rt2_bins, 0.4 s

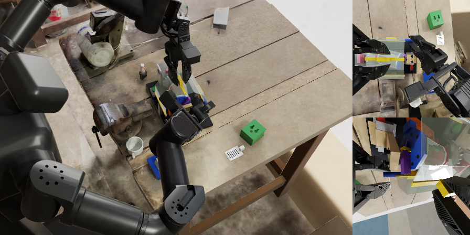R 598 -23 81, 73 38 -56, 64 -11 76, 30. L 529 72 182, -4 -16 -99, -99 13 2, 27. Camera 103 -640 1211, 27 47 -84, 87 -49 0

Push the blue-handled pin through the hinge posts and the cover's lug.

0 128 128 128 128 128 128 177 128 128 128 128 128 128 187
